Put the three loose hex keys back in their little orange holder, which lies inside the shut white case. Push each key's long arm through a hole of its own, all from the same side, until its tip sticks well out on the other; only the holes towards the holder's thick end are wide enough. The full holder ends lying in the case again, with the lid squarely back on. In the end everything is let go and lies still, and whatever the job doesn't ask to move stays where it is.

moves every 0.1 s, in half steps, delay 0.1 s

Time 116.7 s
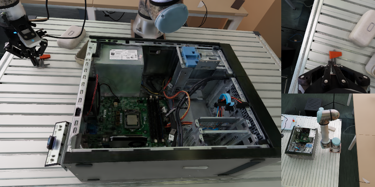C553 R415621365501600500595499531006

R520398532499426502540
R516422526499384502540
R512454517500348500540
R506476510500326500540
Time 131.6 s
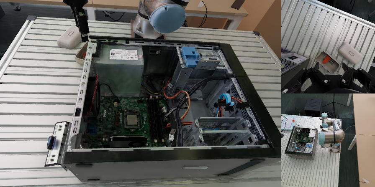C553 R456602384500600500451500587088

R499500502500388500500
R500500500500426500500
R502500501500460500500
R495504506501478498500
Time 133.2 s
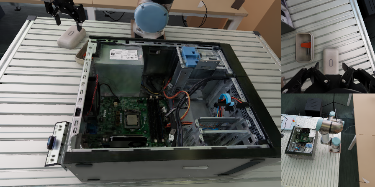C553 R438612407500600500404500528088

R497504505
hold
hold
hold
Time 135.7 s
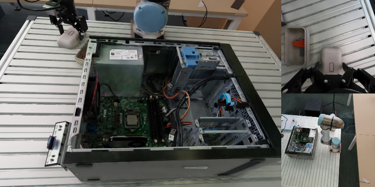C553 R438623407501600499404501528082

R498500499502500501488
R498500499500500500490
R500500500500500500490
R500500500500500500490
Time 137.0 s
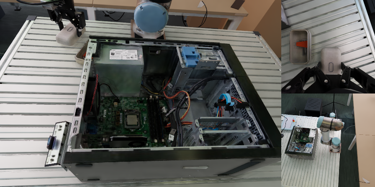C553 R438616407500600500404500528076

R520412474
R514448485
R508474493
R504488496
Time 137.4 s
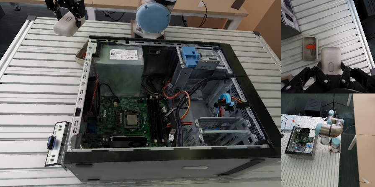C553 R440605404500600500404500528076

R501494498
hold
hold
hold
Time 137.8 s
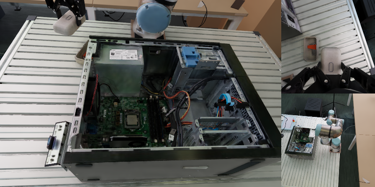C553 R440603403500600500404500528076

R510508485
R539524450
R577542409
R615560379
R636564372
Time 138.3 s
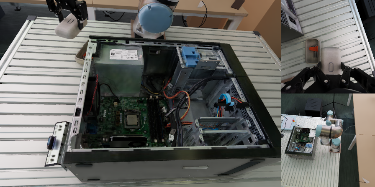C553 R444605398500600500404500528076

R626558391
R593542426
R560526456
R533514479
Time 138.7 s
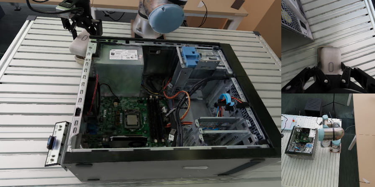C553 R458612384500600500404500528076

R516508490
R509504496
R505504498
hold
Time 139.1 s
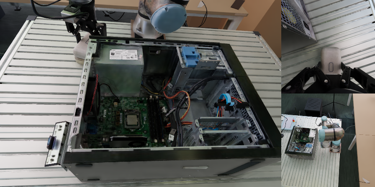C553 R461613382500600500404500528076

hold
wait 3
R497504501
R496512503
R496516503
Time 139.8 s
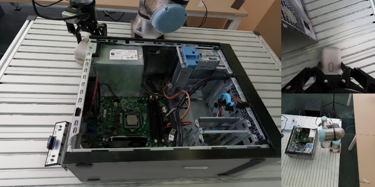C553 R462614382500600500404500528076

R498516504
R498512504
R499506502
hold
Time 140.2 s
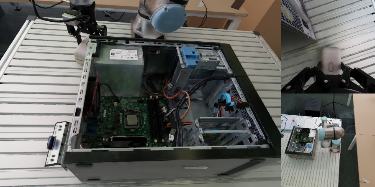C553 R461615383500600500404500528076

hold
hold
R500500500500500500514
R500500500500500500512
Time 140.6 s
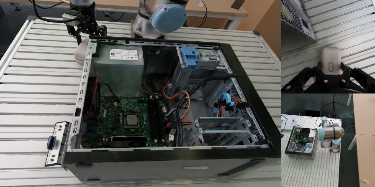C553 R461615383500600500404500528076

R500500500500500500512
R500500500500500500512
R500500500500500500509
hold
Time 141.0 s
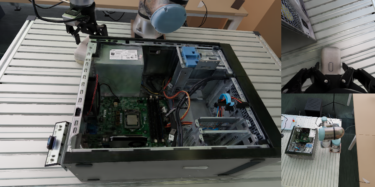C553 R461615383500600500404500528088

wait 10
R498488499
R494456499
R490414497
R492374498
R500356500
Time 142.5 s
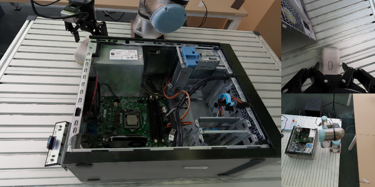C553 R461611383500600500404500528088

R505368503
R508404502
R506438501
R504466502
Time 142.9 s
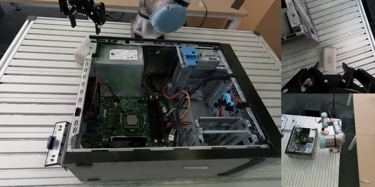C553 R461595383500600500404500528088

R502482501
R500490500
R500494500
hold
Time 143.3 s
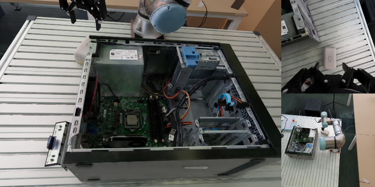C553 R461593383500600500404500528088

hold
hold
hold
hold
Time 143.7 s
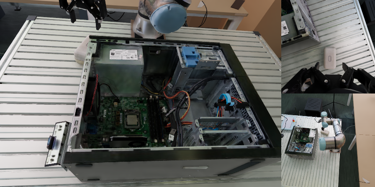C553 R461593383500600500404500528088

hold
hold
hold
hold
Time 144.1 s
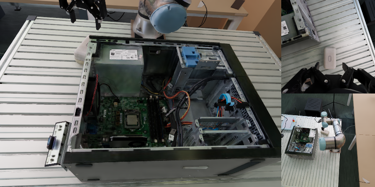C553 R461593383500600500404500528088

hold
hold
hold
hold
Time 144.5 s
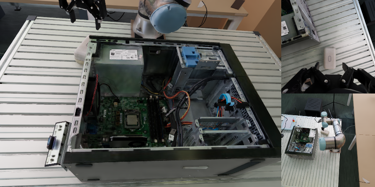C553 R461593383500600500404500528088

hold
hold
hold
hold
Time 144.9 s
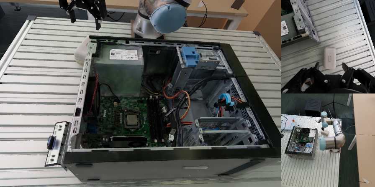C553 R461593383500600500404500528088

done
